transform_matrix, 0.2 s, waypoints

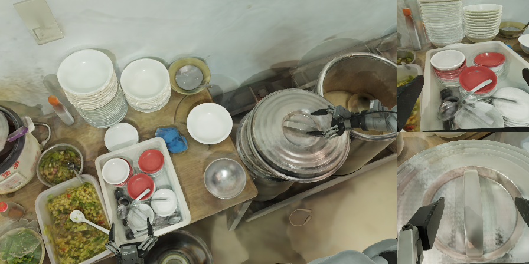R 477 -370 131, 52 60 -61, 75 -66 0, 78. L 421 318 175, 93 -28 -25, -29 -96 2, 100. Camera 162 212 1280, 36 -17 -92, -42 -91 0
right matrix: 0.399 0.752 0.524 0.477 0.458 -0.659 0.597 -0.370 0.794 0.002 -0.607 0.131; gripper: 0.078
left matrix: 0.243 -0.286 0.927 0.421 -0.055 -0.958 -0.282 0.318 0.969 0.018 -0.248 0.175; gripper: 0.100

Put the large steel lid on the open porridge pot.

right matrix: 0.408 0.752 0.519 0.486 0.463 -0.660 0.592 -0.351 0.787 -0.001 -0.617 0.112; gripper: 0.052
